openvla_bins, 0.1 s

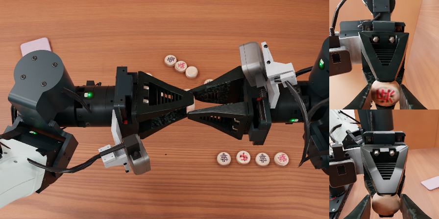R 44 -7 513, -100 2 4, 0 -85 52, 30. L 26 -5 513, 100 -1 -1, 1 52 86, 23. Camera 707, 0 -44 -90

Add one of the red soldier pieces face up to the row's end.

136 128 127 128 129 129 164 128 128 128 128 128 128 0
